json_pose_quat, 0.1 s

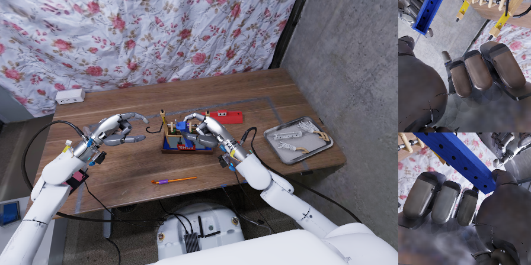R 432 17 332, 24 96 -16, -97 24 -4, 26, tips -45 -138 236, -46 -177 241, -20 -140 138, -1 -141 133, 16 -150 128. L 448 149 336, -22 -91 -35, 97 -25 3, 49, tips -90 133 214, -89 195 219, -43 153 124, -25 150 119, -9 162 112. Camera 41 38 878, 56 -10 -83, -18 -98 0
{"right": {"position": [0.432, 0.017, 0.332], "rotation": [0.518, -0.481, 0.591, 0.388], "gripper": 0.026, "thumb": [-0.045, -0.138, 0.236], "index": [-0.046, -0.177, 0.241], "middle": [-0.020, -0.140, 0.138], "ring": [-0.001, -0.141, 0.133], "little": [0.016, -0.150, 0.128]}, "left": {"position": [0.448, 0.149, 0.336], "rotation": [0.357, 0.655, 0.498, -0.442], "gripper": 0.049, "thumb": [-0.090, 0.133, 0.214], "index": [-0.089, 0.195, 0.219], "middle": [-0.043, 0.153, 0.124], "ring": [-0.025, 0.150, 0.119], "little": [-0.009, 0.162, 0.112]}}

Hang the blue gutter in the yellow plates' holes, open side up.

{"right": {"position": [0.433, 0.051, 0.346], "rotation": [0.549, -0.459, 0.565, 0.411], "gripper": 0.000}, "left": {"position": [0.448, 0.150, 0.336], "gripper": 0.051}}
